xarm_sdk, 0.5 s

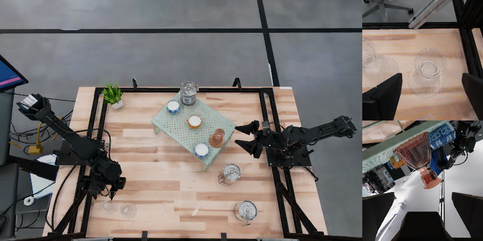R 15 -214 228, 21 98 -2, -86 19 47, 80. L -215 329 108, -69 3 -72, 4 100 1, 61. Camera -312 11 1056, 43 0 -90, 1 -100 0
right.set_servo_cartesian([15.4, -214.3, 228.4, 92.1, 62.1, 170.0])
right.set_gripper_position(850)
left.set_servo_cartesian([-214.5, 329.3, 108.4, 179.5, -43.6, 178.3])
left.set_gripper_position(645)

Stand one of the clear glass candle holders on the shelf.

right.set_servo_cartesian([15.3, -214.3, 228.2, 92.2, 62.0, 170.0])
left.set_servo_cartesian([-244.0, 330.4, 79.0, 180.5, -43.7, 177.6])
left.set_gripper_position(601)
